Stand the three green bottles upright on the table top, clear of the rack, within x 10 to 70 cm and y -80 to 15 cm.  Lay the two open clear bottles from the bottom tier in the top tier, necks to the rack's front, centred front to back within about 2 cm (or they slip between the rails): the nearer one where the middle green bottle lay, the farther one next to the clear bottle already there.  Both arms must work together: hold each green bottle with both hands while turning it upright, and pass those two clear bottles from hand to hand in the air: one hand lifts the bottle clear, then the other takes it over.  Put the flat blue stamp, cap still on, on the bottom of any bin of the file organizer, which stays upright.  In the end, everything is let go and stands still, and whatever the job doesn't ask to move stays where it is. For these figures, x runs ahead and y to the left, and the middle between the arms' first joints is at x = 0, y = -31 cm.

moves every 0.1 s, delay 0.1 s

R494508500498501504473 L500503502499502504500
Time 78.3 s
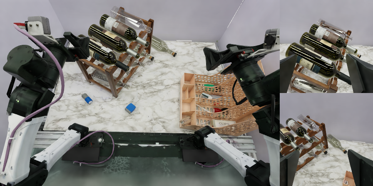C562 R561583337472487595595511530088 L444591353517491598596480482088

R488516501497501509473 L500505504499504508500
R477531502494502516480 L499510508497508515500
R477535503494507524500 L501514510497512522500
R477534504494512531500 L504517511496517527500
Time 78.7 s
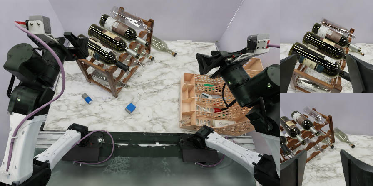C562 R553593338466493594592517534061 L442593355517494598597485482088

R478530507493515537500 L508516509496521530500
R478526509493517541500 L510513507497523532500
R475524510493516543500 L510509505498524532500
R467525509493514543500 L510506504500524532500
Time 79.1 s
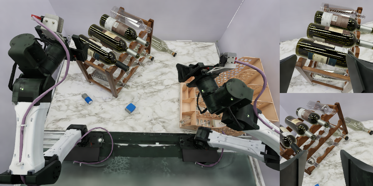C562 R541609339475494597587542525061 L441601361529509595595507470088

R461526508492511543500 L508507503500523533500
R458525508492510544500 L506508503500523533500
R457524507493509544500 L505509504499522533500
R455522506493508545500 L502511504499522532500
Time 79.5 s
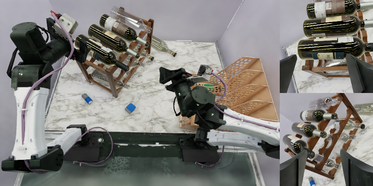C562 R527622342486497599572569512061 L442607365542524587582531452088

R453521506494507545500 L502511503499521532500
R451518506494507545500 L501512503499521532500
R450517506494507545500 L501513503498521532500
R447514506494507545500 L502514504498522532500
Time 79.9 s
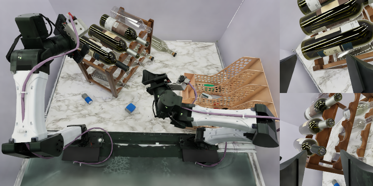C562 R512633345492500600550586504061 L441611369547538580564548440088

R444507506495507546500 L501514504498521531500
R446504507495507545500 L501515503497521531500
R448506506495506542500 L499514503497520532500
R460505504496505534500 L498514504497520532500
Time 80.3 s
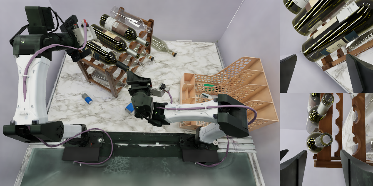C562 R491643349498504600512599496061 L441617373547557568532560427088

R470505502497504526500 L497515504497519533500
R485502500498503516500 L496516504497519532500
R494498499499503509500 L495515504497519532500
R500495498499502504500 L493514505497519532500
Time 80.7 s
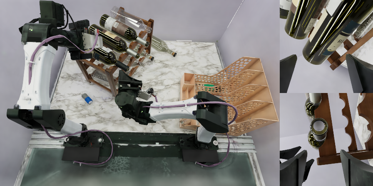C562 R481646351499507600487599493061 L441624377539572557501562421088

R501494497 L493513506497519532500
R500496497 L494512506496518531500
R500496497 L494511505496517530500
R500495498 L494507503497514525500
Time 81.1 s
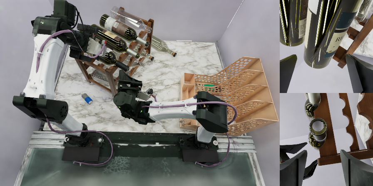C562 R481646351500508600484598493061 L440629381525584549471555422088

R501496498 L494504501498512521500
R502498499 L495498498500508514500
R502498500 L497494497501506508500
R501497500 L499493496501504504500
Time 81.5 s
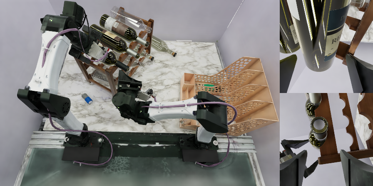C562 R481645350501508600485599493061 L438633382514588545454546424088

R501497500 L500494496500503503500
R501497500 L501494496500503502500
R501497500 L501494496
R501497500 L502495496
